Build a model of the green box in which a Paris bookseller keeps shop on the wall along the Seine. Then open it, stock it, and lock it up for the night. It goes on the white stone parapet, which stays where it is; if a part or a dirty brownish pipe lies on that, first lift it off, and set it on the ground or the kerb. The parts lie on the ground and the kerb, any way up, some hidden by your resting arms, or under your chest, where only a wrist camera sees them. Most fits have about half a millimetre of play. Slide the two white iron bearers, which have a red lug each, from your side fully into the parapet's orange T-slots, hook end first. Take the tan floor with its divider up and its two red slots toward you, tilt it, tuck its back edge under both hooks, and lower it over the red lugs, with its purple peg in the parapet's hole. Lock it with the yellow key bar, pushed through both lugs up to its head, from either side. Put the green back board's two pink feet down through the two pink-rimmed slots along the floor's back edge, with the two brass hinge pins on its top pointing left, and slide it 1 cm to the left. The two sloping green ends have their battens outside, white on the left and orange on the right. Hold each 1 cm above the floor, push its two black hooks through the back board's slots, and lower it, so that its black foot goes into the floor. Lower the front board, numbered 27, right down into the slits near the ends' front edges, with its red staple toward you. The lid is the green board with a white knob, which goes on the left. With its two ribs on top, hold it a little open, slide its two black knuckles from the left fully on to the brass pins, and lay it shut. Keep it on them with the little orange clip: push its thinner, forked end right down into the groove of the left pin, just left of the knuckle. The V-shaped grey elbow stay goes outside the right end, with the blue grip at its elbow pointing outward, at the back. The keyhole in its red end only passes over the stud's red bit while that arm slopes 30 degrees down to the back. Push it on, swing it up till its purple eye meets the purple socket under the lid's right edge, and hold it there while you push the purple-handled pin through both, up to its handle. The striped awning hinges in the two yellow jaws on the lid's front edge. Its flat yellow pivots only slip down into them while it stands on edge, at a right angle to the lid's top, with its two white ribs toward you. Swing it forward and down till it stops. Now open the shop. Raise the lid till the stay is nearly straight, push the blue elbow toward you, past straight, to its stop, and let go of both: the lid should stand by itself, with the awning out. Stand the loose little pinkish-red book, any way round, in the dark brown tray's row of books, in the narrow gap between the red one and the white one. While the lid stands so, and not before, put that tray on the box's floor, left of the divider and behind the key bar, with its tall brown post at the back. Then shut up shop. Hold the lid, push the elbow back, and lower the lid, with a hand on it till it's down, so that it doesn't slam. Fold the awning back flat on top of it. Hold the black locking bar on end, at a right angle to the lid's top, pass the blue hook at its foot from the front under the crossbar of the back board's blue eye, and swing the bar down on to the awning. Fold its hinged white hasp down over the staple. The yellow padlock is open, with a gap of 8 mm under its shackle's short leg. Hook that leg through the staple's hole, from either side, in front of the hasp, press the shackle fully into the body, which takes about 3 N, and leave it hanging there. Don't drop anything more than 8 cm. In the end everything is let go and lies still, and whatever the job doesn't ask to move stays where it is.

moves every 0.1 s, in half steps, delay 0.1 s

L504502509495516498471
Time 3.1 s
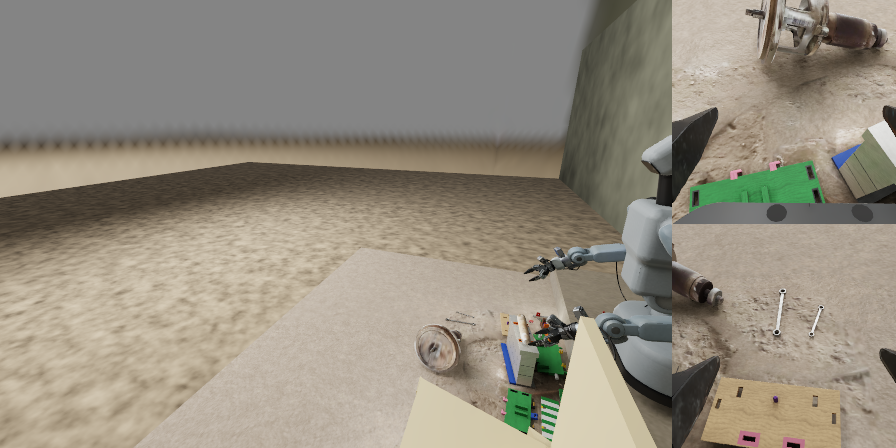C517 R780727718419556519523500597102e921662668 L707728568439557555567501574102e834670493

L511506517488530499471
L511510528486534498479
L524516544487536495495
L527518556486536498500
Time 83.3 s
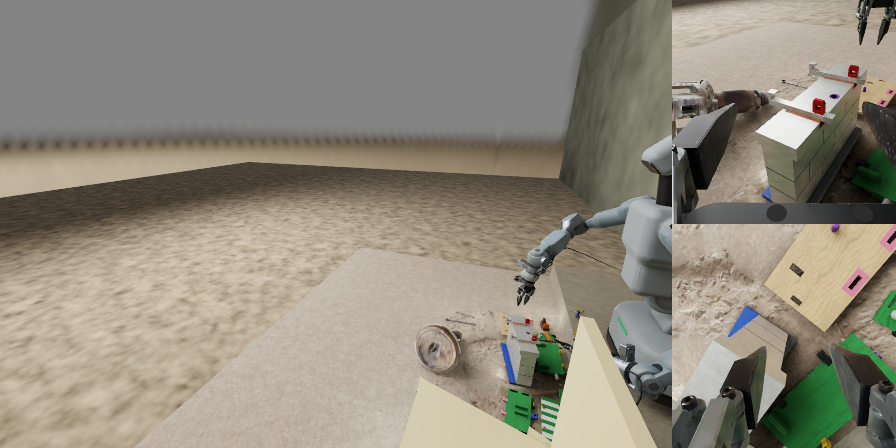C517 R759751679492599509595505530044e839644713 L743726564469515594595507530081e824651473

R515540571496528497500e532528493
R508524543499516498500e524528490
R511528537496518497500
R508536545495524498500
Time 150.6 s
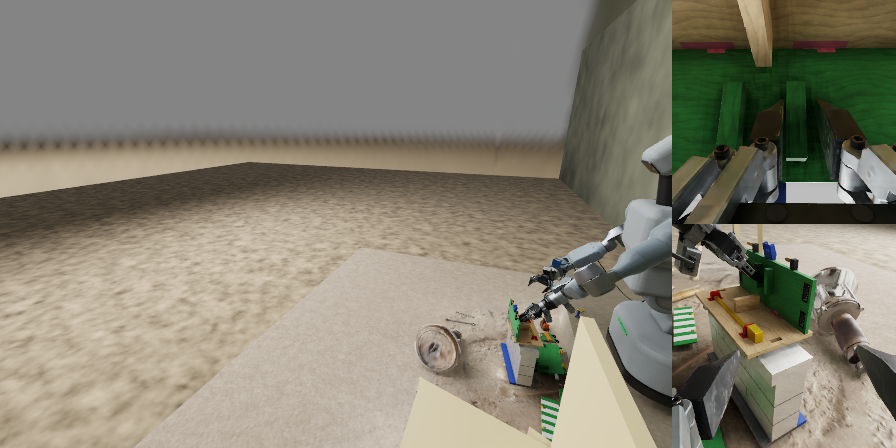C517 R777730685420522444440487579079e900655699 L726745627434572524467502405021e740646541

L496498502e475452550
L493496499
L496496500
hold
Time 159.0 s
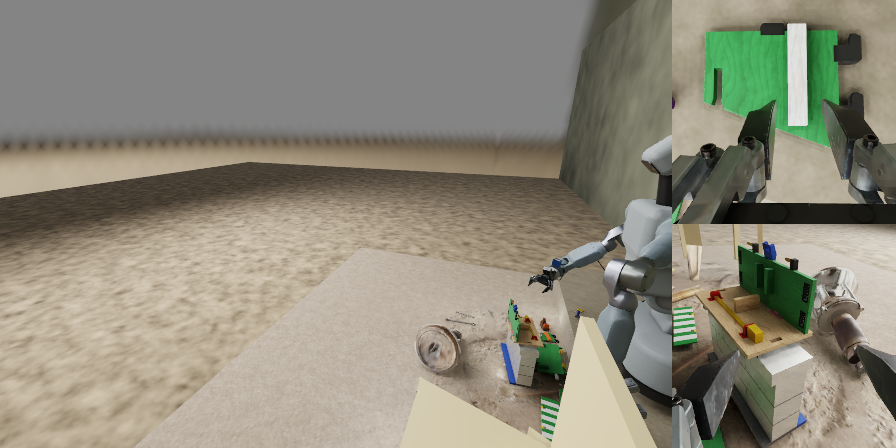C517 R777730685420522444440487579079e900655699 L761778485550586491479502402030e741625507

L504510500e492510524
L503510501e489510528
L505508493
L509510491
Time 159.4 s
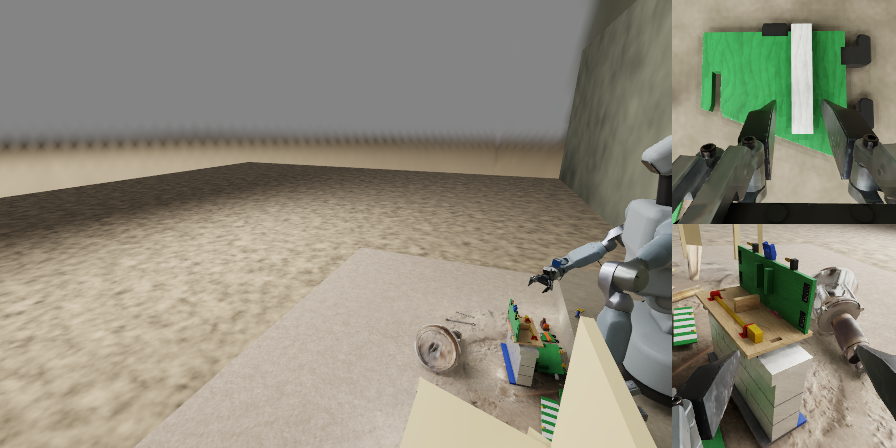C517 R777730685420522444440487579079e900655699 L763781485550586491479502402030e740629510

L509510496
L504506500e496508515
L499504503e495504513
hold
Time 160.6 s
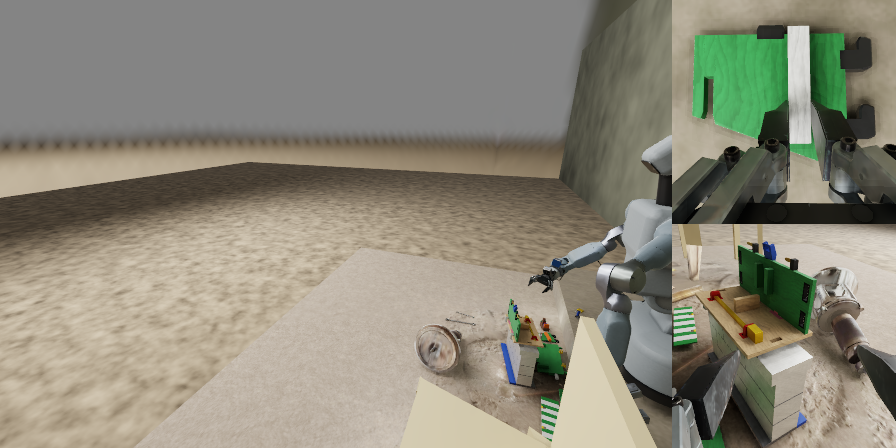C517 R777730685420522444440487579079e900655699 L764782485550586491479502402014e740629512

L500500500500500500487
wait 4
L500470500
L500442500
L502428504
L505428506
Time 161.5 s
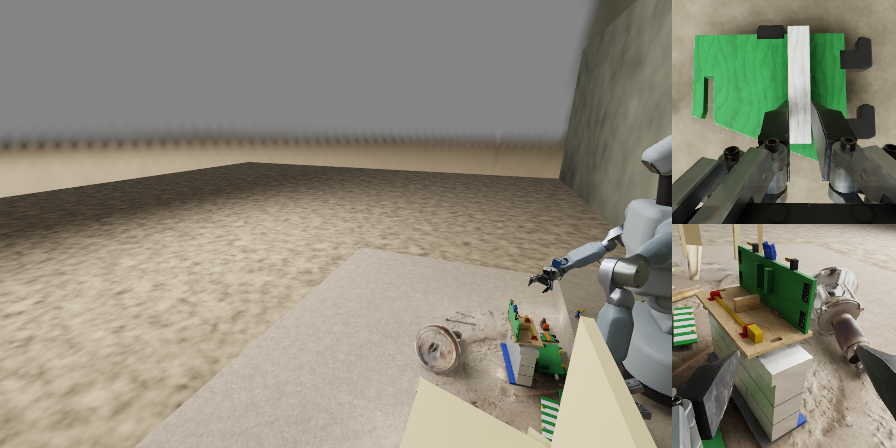C517 R777730685420522444440487579079e900655699 L763775484549586490479501402014e739622509

L499434525511506504490e494422487
L492442544518514509490e498420483
L490446561523518511490
L488450571526520512490
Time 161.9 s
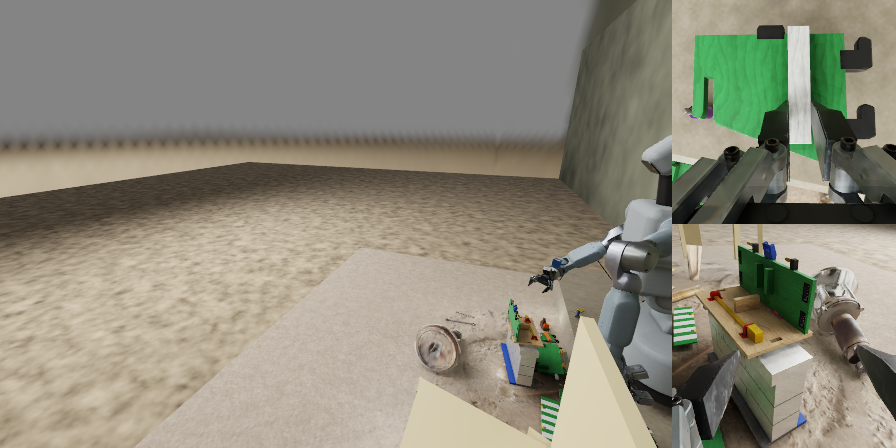C517 R777730685420522444440487579079e900655699 L761762488545589494471508405014e739607505

L487456573526520512490
L489460572526518512490e537450444
L495472549518512509490e541470442
L490476556518510509490
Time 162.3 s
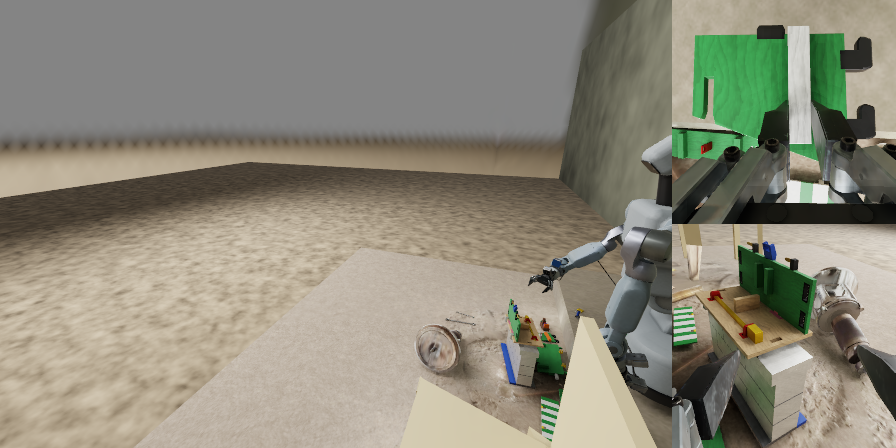C517 R777730685420522444440487579079e900655699 L758754500536593503457520412014e743595497

L484472568521516512490
L490478556518512509490e534486459
L495478554517512507490e540494454
L486476567521516512490
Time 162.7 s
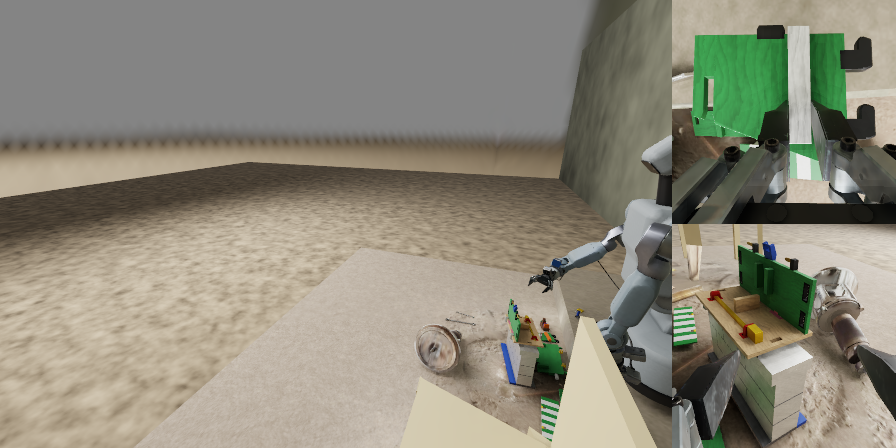C517 R777730685420522444440487579079e900655699 L756750510531595511447527420014e749591490

L486478562518514509490
L492482557517512507490e526500472
L489480563520516510490e533506466
L488482562520512508490
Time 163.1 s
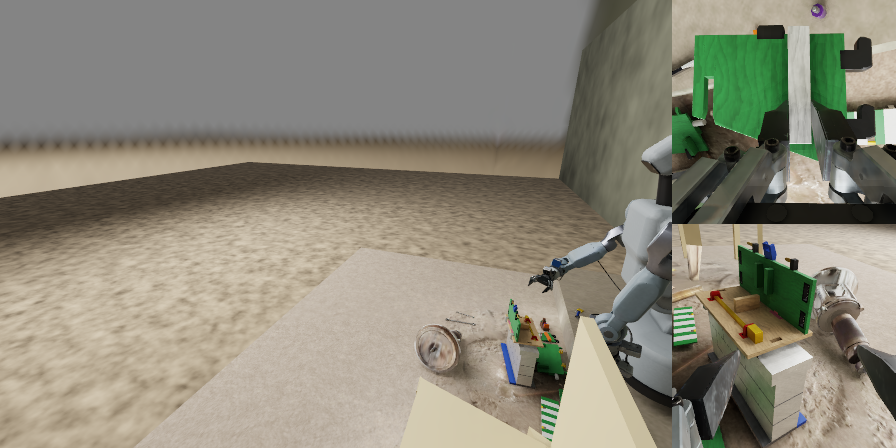C517 R777730685420522444440487579079e900655699 L753747521526595520436532430014e754590485

L484482563519514511490
L484482568521518512490e518508482
L491484560518514509490e523514478
L487484560519512511490
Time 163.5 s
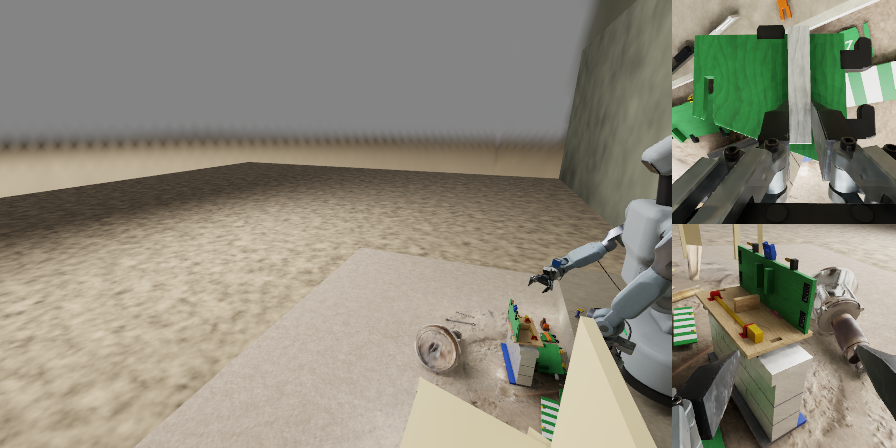C517 R777730685420522444440487579079e900655699 L750744533521593530426535442014e757591482

L484484572521516512490
L489486559517512507490
L491488555518514509490e498512501
L488488566521518512490e490514507
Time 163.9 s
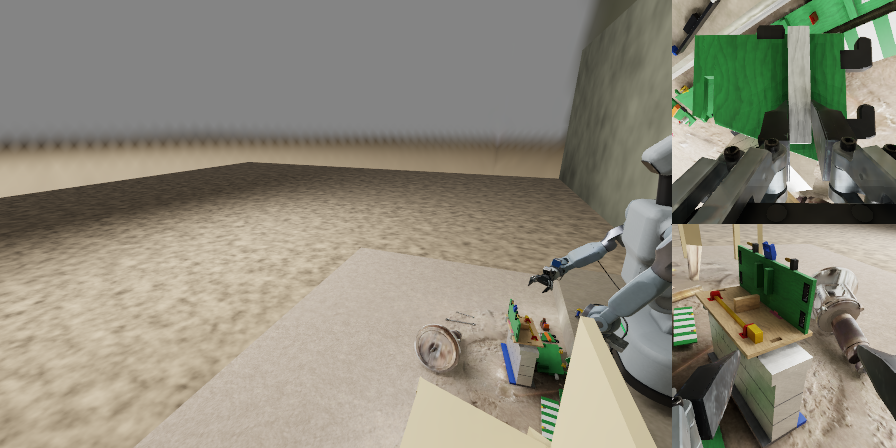C517 R777730685420522444440487579079e900655699 L747741545518590540419536454014e757593481

L491490554517514507490
L488492553516516510490
L483494562520518513490
L488494548515512508490
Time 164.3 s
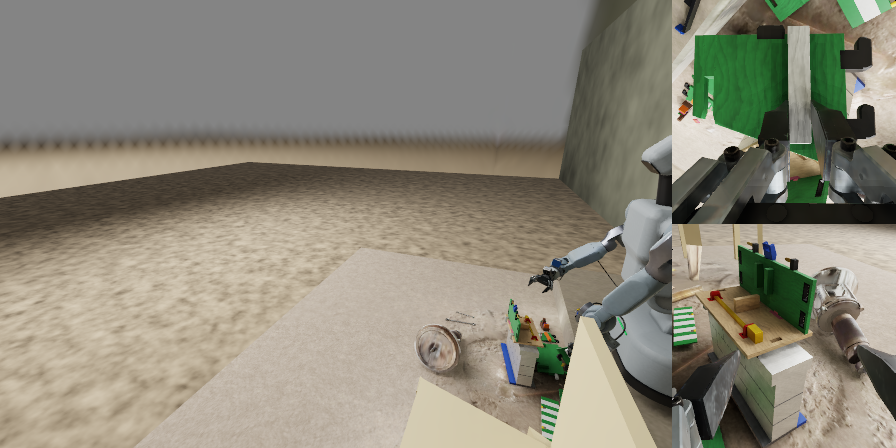C517 R777730685420522444440487579079e900655699 L744739557516585550411535469014e755594484

L487496546516514510490
L484496559522520514490
L488496544515514508490
L486498540515514508490
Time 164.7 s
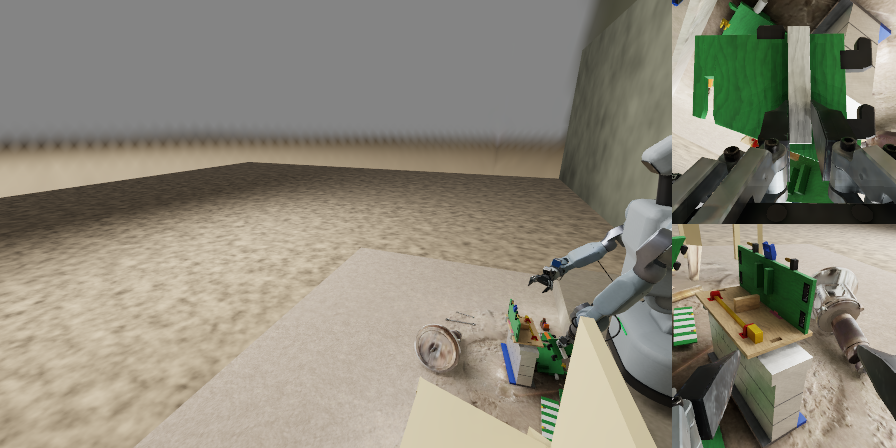C517 R777730685420522444440487579079e900655699 L741738568516579559406531484014e749597489

L483496557522518514490
L479498566525522515490
L479500562525522515490
L475504554525522515490
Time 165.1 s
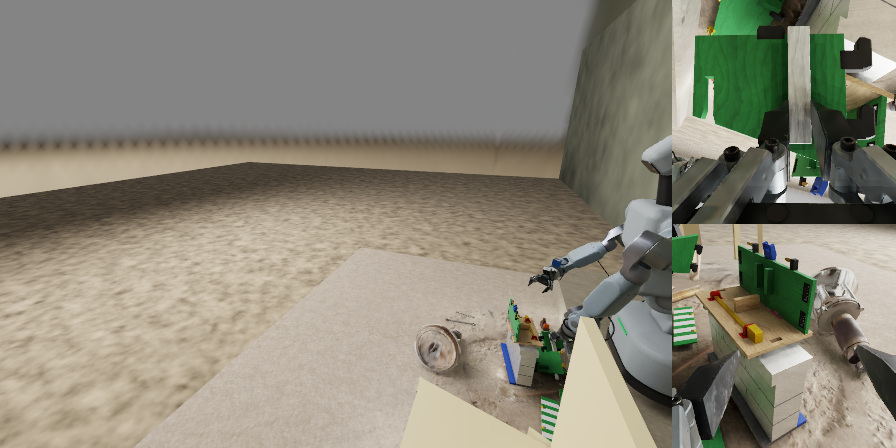C517 R777730685420522444440487579079e900655699 L738737579518570569403523502014e744601496

L478504551525522515490
L478506546524522517490
L478506542523520515490e496554515
L485506523513512509490e509544491
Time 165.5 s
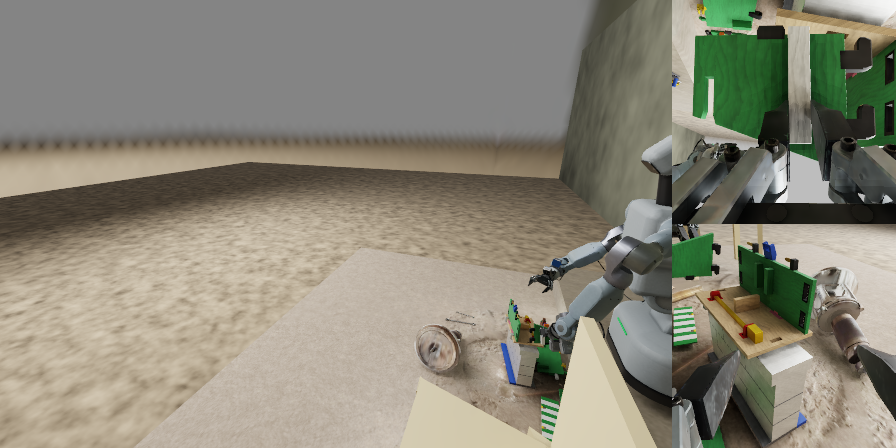C517 R777730685420522444440487579079e900655699 L735737590524559577403510522014e739609504

L480504519513508509490
L482502522516512510490
L485504523515512508490
L486508516507506505490e514538491
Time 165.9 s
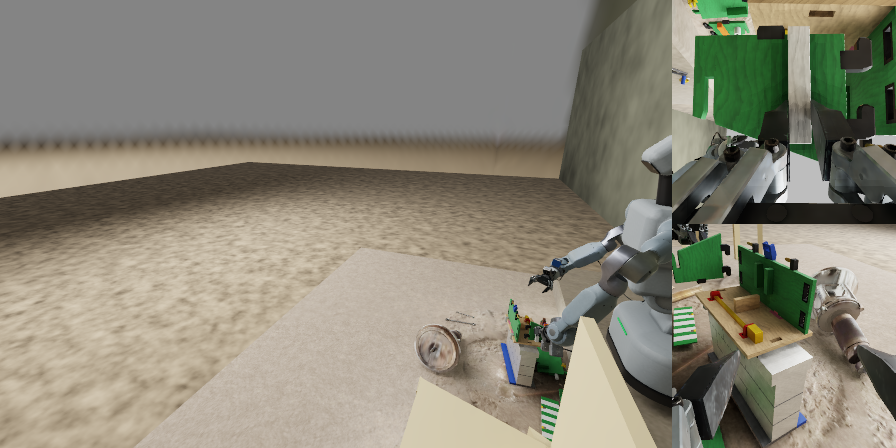C517 R777730685420522444440487579079e900655699 L732738595527552581405501531014e739617505

L487510511
L490508512
L495510512
L493510512e514528489
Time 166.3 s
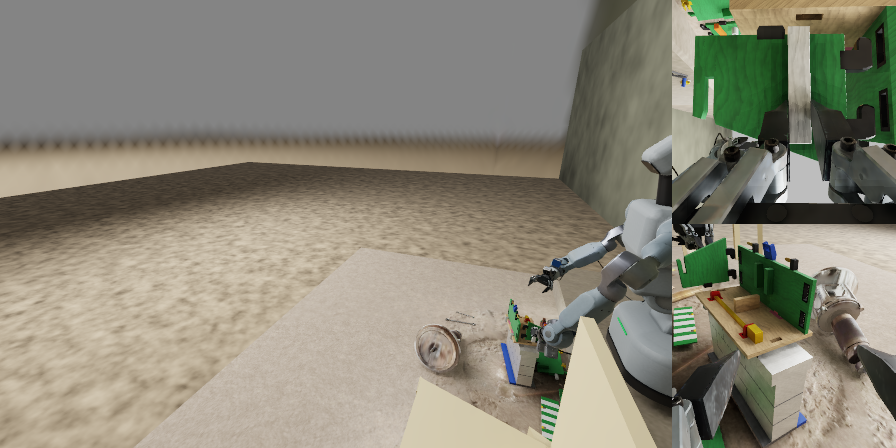C517 R777730685420522444440487579079e900655699 L730740597528551582405499532014e741622505

L494508510e518530482
L492500506
L495498503
hold
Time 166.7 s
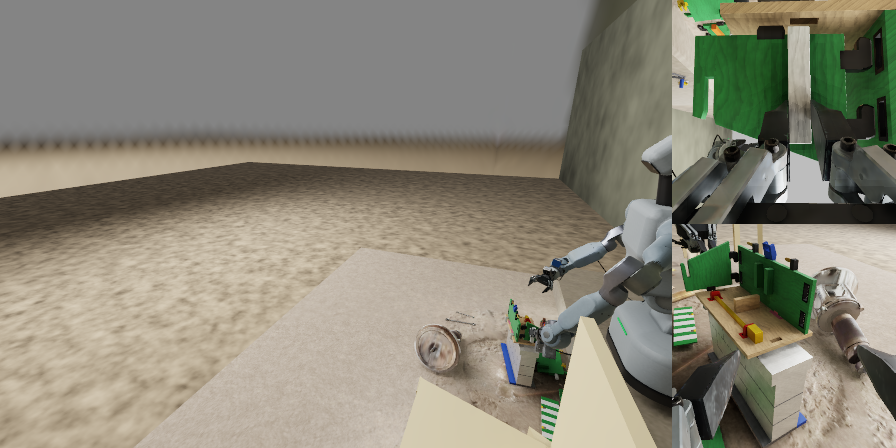C517 R777730685420522444440487579079e900655699 L730742598528551582405499532014e743626503

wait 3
L496500500
L494502501499498498490
L492500502
L495500504e513516489
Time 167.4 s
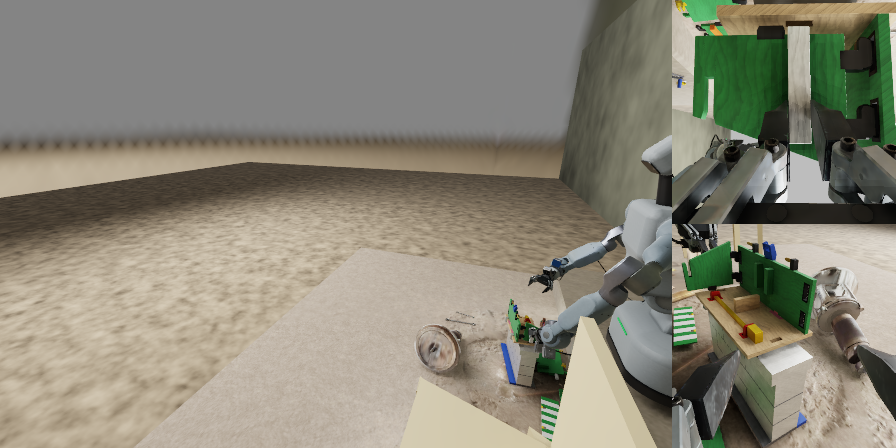C517 R777730685420522444440487579079e900655699 L729742598527551582405500532014e743626503

L494500505e515520486
L491498504
L490498503
L490500503
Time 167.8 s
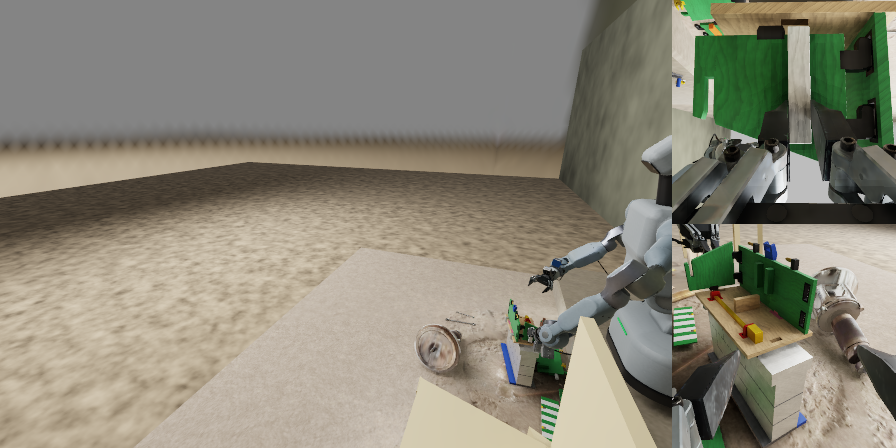C517 R777730685420522444440487579079e900655699 L728742599528551582405500532014e744628502

L487500504e509516496
L482500504499500498490e511518495
L480498505
L478498506499498498490
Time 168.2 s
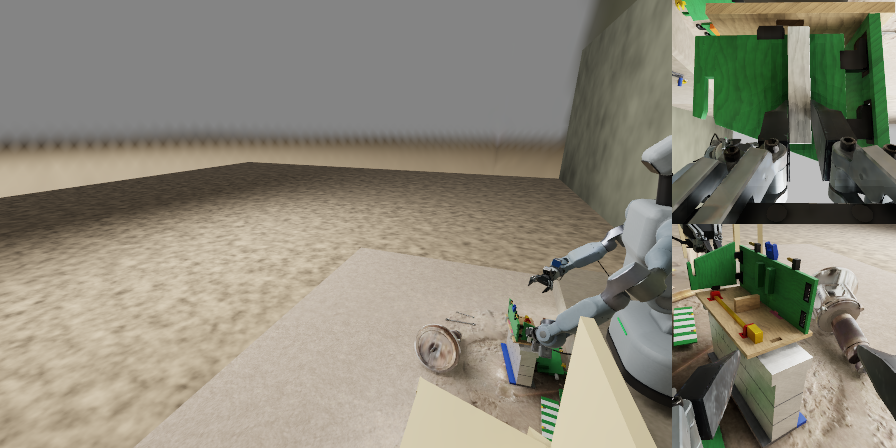C517 R777730685420522444440487579079e900655699 L726742599529551581406501533014e745630502

L482500504
L482500504499500498490
L487498504e508516498
L490500503e510514493
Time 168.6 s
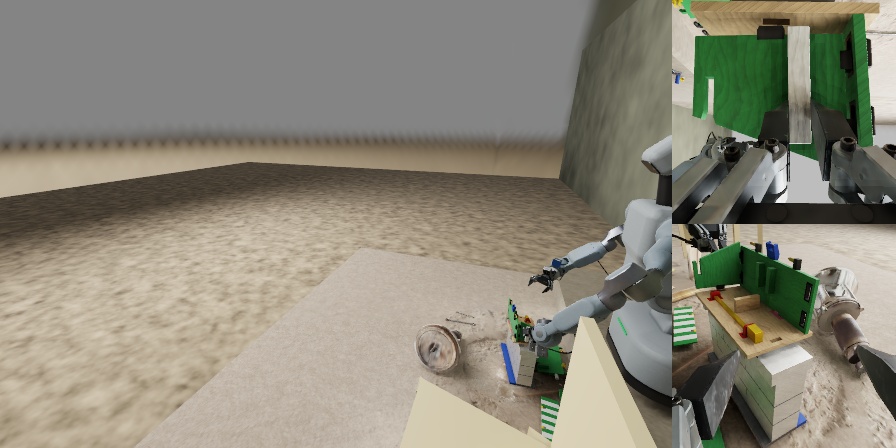C517 R777730685420522444440487579079e900655699 L724742600530551581406503533014e745632503

L496498502
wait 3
L500502500
L502506499
L502508499
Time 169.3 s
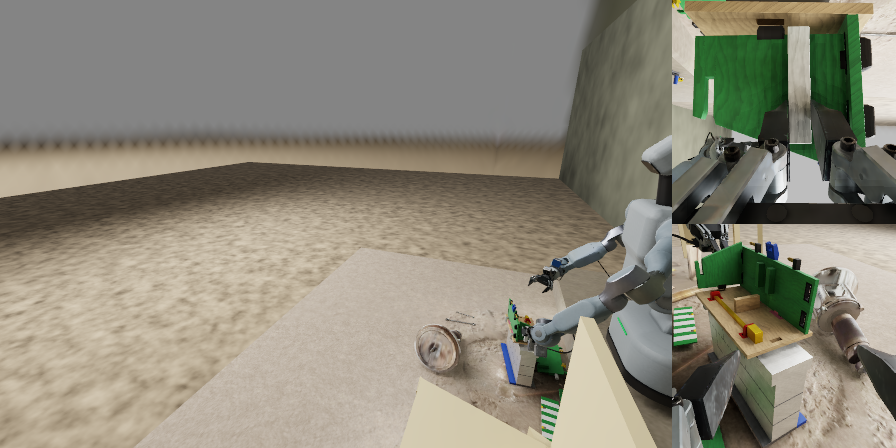C517 R777730685420522444440487579079e900655699 L723742600530551581405503532014e746633502

L503510496502500504490
L503512496e514516491
L503514496e514518491
L499512498501498502490
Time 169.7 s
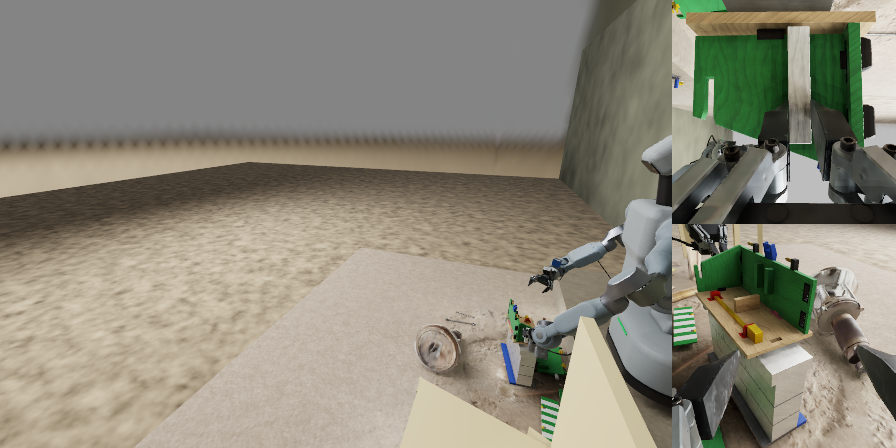C517 R777730685420522444440487579079e900655699 L724744600529550582405501533014e747635502

L500514496
L500508496
L498506496
L498506496
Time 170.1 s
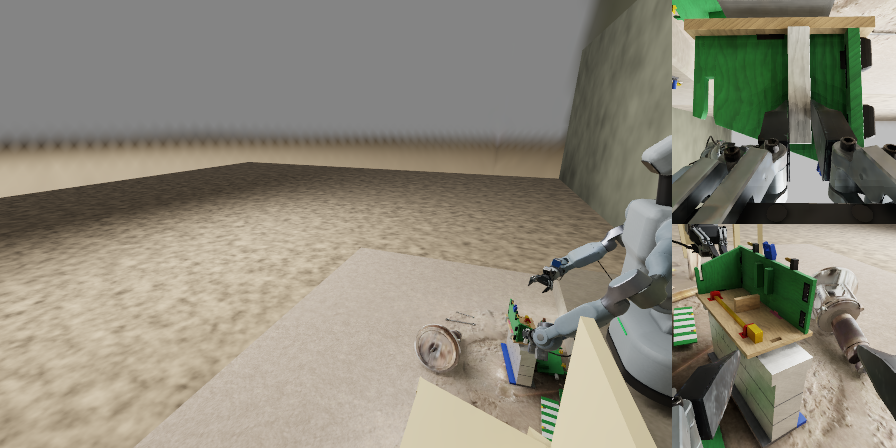C517 R777730685420522444440487579079e900655699 L724745600528550582405500532014e748637502

L500506496
L498506496
L498506496
L498506496
L498506496
L499504498498500501514
L500500500500500500510
L500500500500500500508
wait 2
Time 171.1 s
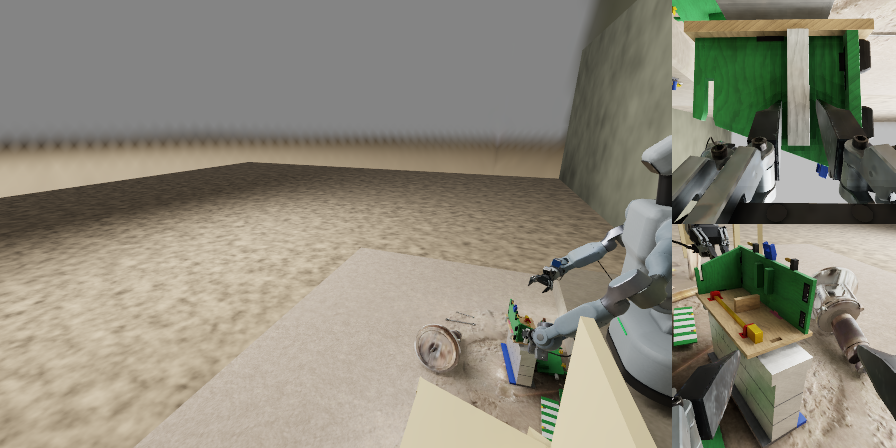C517 R777730685420522444440487579079e900655699 L724745600528550582405500532023e748636501

hold
R516528506508492494466 L493486477
R529554510517484485466 L486472453
R521542512513488489475 L485478460
R522538514511490490492e490512494 L496484482505492497500
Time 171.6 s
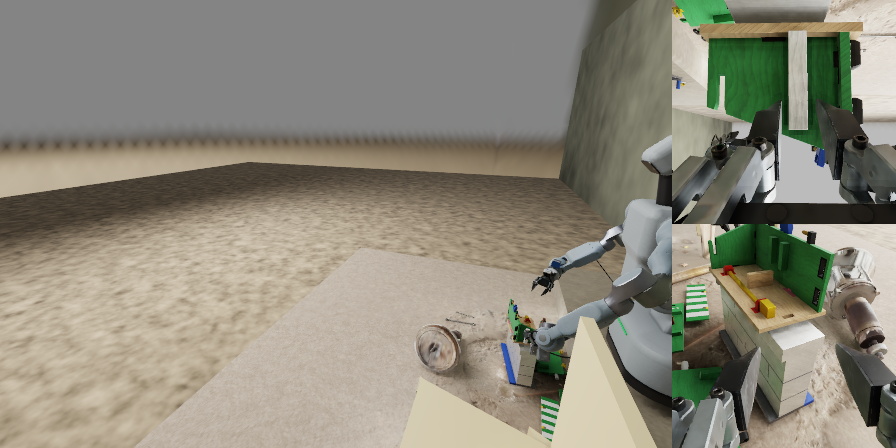C517 R781736686426531440434486574049e899656700 L722742594528551582405500532023e749634498

R532556511515486486500e488518490 L504484489509486496500
R526550516513490489500 L506492481506486495500e529508468
R524548517513490489500 L510494488509484496500e533514468
R529558515515486486500 L510494497513478494500
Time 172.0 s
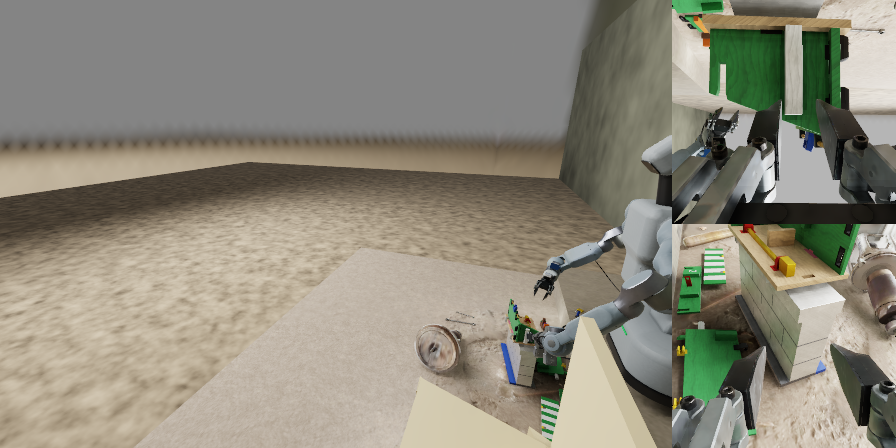C517 R787746687435542437427485566045e896658699 L721739590521546586403501523023e753634493

R530556512514488487500 L514496493512478492500
R529556515513488489500 L514498493512480492500
R534562515514486489500e479520493 L513496494512478492500
R531560514514488487500e480520490 L513498494510478493500e532512475
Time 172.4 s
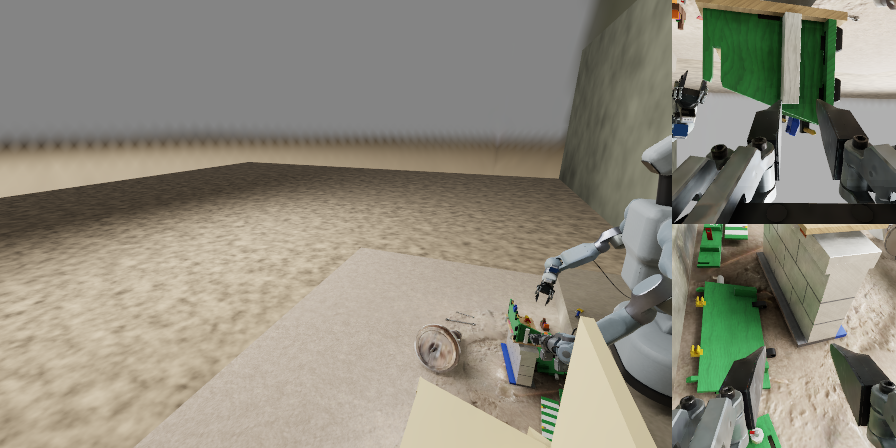C517 R793758690446554436419485556045e892659700 L722738589508538592400504507023e758635489

R528556515514490487500 L514496493509478491500e534514474
R531560518514488489500 L513494496511476490500
R531558514513488489500 L513496496511480490500
R530558512514486487500 L515498495510480488500
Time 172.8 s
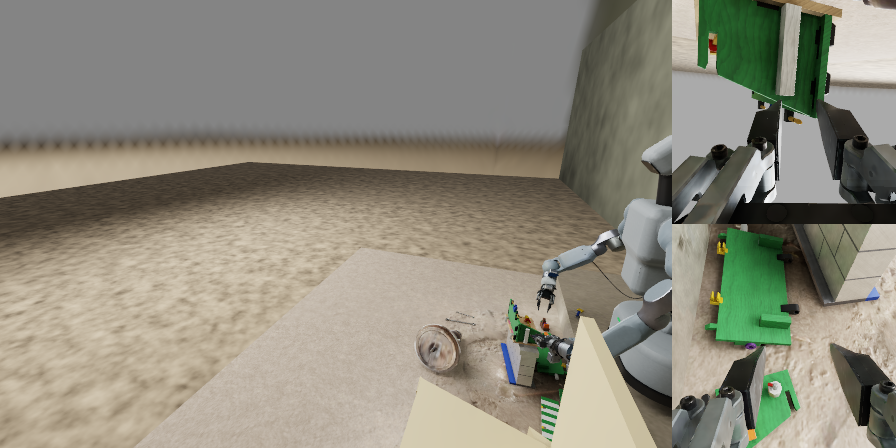C517 R801772692459566438412488546045e887663698 L724738587493530595401511489023e765637483

R531560514515486486500 L510496493510476488500e540518478
R524552513514488489500 L513496496511478490500e544520476
R528554511514486487500 L511496495510476488500
R530558512517484485500 L509494496511474486500
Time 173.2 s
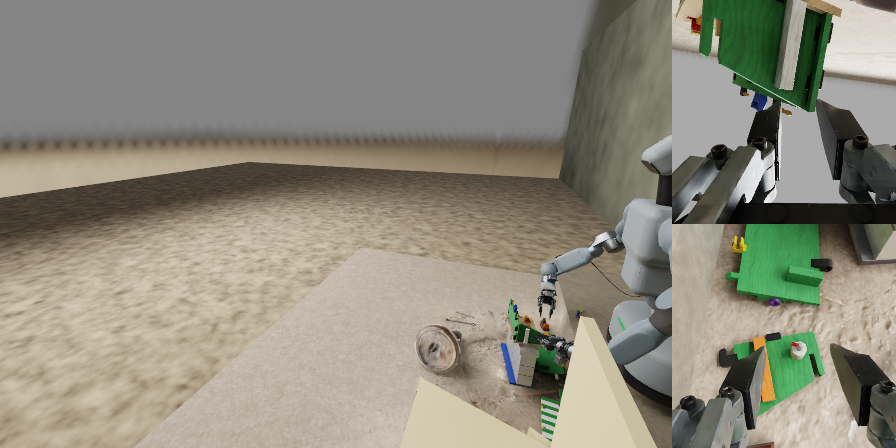C517 R807782694470575441407492536045e882665698 L724737585480525595405518475023e770639480

R522544509513490489500 L513494498509482487500
R524544508514488487500 L512496497509478487500
R530554512518482482500 L508492494512472483500e547514482
R513532505511488490500 L518494496514470478500
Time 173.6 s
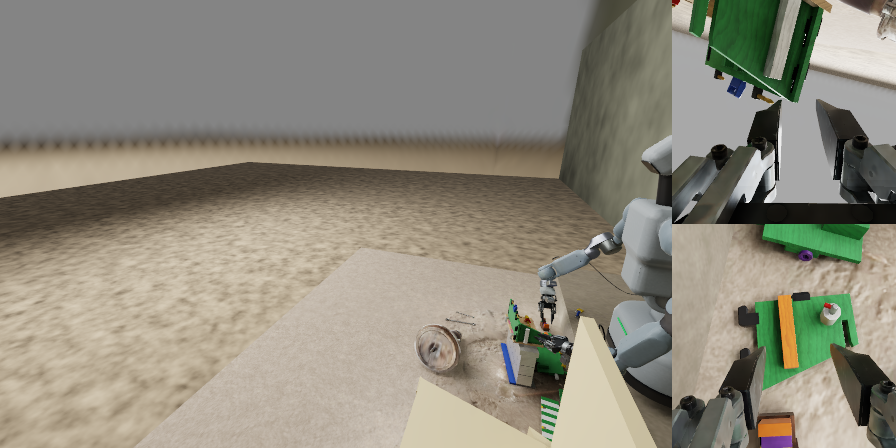C517 R813793697485584448403498525045e877667698 L725736584466522592412528461023e776641477

R501508502 L514494493511470477500
R503502505 L516492497511470477500
R502502504 L516492497511470477500e541506484
R502500504 L516492497513472476500
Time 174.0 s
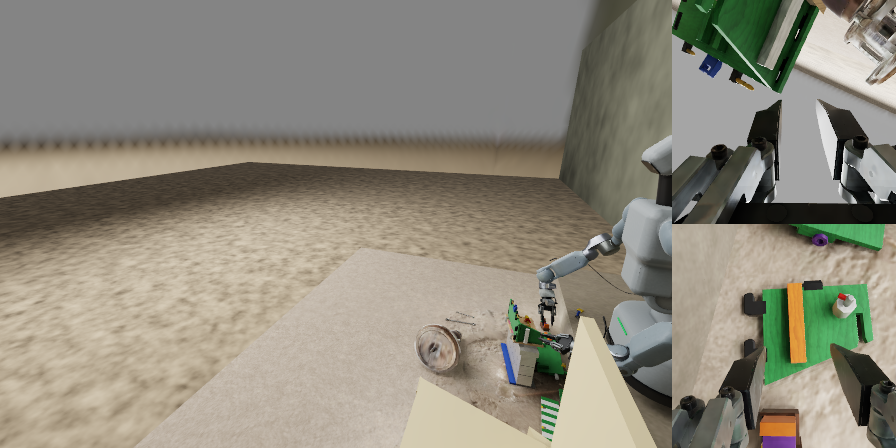C517 R814795696489586450402500522045e875668697 L727736582449522583429545445023e783642474

L513492496512472474500
L512494497509474473500
Re498490510 L514490497511474472500e538500486
Re497490512 L513492498511474472500e546502484
